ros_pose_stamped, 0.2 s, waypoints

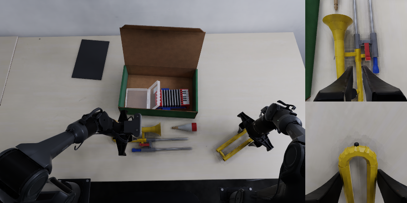R 243 -354 34, -8 11 -99, -81 -59 0, 55. L 214 89 75, 5 -43 -90, -100 -5 -3, 14. Camera 9 -2 911, 39 3 -92, 5 -100 -1
right_pose: {position: {x: 0.2432, y: -0.3544, z: 0.0340}, orientation: {x: -0.889, y: 0.453, z: 0.058, w: 0.030}}
right_gripper: {position: 0.0549}
left_pose: {position: {x: 0.2142, y: 0.0892, z: 0.0753}, orientation: {x: 0.705, y: -0.674, z: 0.169, w: 0.144}}
left_gripper: {position: 0.0145}

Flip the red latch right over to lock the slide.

right_pose: {position: {x: 0.2378, y: -0.3310, z: 0.0351}, orientation: {x: -0.847, y: 0.527, z: 0.056, w: 0.045}}
right_gripper: {position: 0.0144}
left_pose: {position: {x: 0.1878, y: 0.0902, z: 0.0616}, orientation: {x: 0.721, y: -0.660, z: 0.153, w: 0.147}}
left_gripper: {position: 0.0158}
